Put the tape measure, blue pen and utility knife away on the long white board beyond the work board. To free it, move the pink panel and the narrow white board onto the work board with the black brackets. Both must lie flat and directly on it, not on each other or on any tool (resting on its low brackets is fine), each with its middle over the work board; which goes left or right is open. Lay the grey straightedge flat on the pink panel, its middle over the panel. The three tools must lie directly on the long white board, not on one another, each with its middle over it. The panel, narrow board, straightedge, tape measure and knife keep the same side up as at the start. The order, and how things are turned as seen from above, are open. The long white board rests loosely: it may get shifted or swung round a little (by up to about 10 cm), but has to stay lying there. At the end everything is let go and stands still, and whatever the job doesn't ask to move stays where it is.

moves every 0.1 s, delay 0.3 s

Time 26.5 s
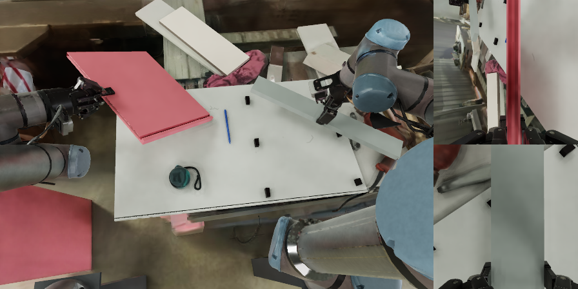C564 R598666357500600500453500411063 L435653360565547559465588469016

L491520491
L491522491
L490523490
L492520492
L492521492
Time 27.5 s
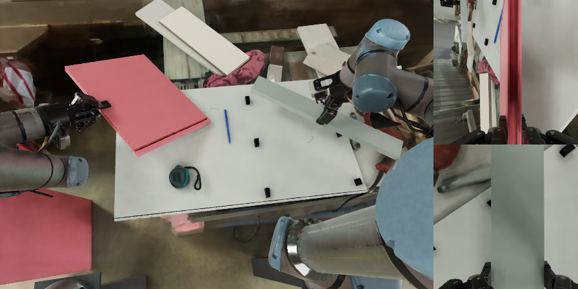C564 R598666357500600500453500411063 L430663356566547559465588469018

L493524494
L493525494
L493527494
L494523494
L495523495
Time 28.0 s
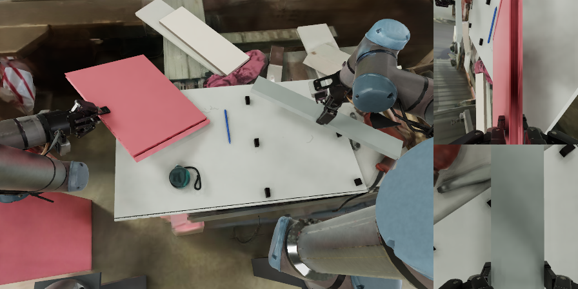C564 R598666357500600500453500411063 L428669354566547559465588469021

L496524495
L496526495
L496527495
L496523496
L498519497495500504538
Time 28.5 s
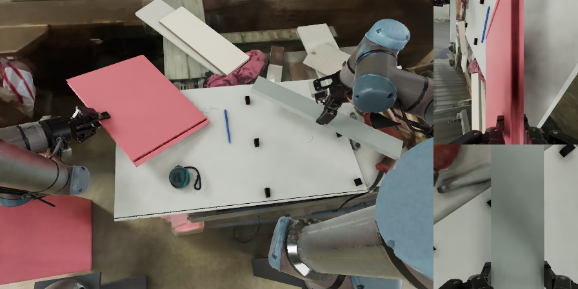C564 R598666357500600500453500411063 L427675353566547559465588469023

L499514499492500507537
L500512500488500511537
L502509500486500514536
L502509500485500515535
L502507500485500516522
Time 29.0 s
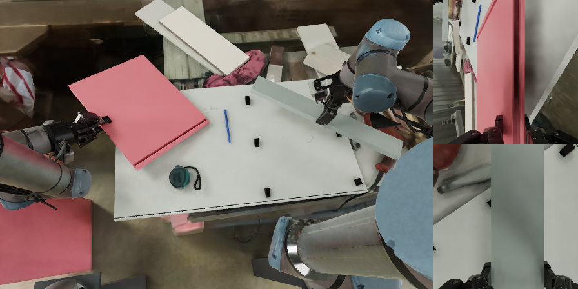C564 R598666357500600500453500411063 L426680352564550558463587467026

L502507499485500516507
L502506499485500516500
L501505499485500516500
L501505499485500516500
L496505495488500513500
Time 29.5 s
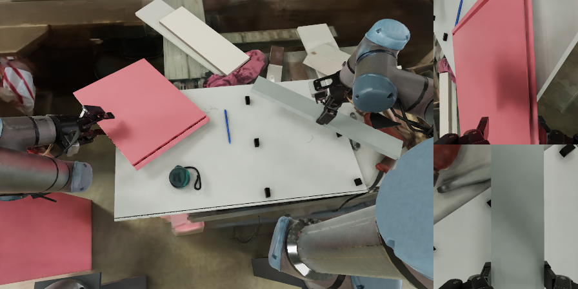C564 R598666357500600500453500411063 L427682353554569549449573454062

L492504491491500510500
L488503488494500506500
L485501485496500503500
L487501487
L487492487
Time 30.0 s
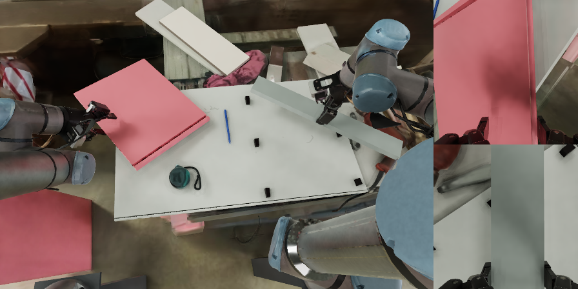C564 R598666357500600500453500411063 L426683352544581540440559446062

L489482488
L490471489499500500525
L490462489499500500525
L488447488499500500525
L487435487500500500525
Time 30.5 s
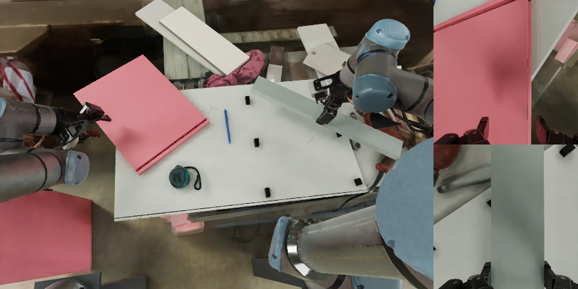C564 R598666357500600500453500411063 L422680349543582539439558445062

L489446489500500500515
L492462492
L495479495
L497491497
L498497498
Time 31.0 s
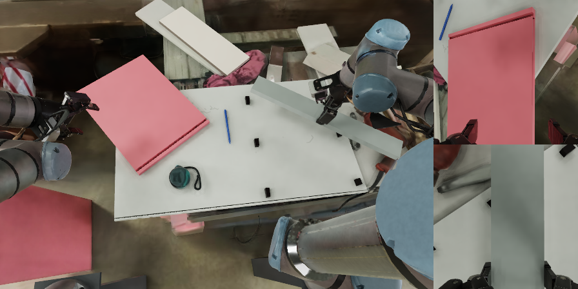C564 R598666357500600500453500411063 L419665346543582539439558445087

hold
hold
hold
hold
hold
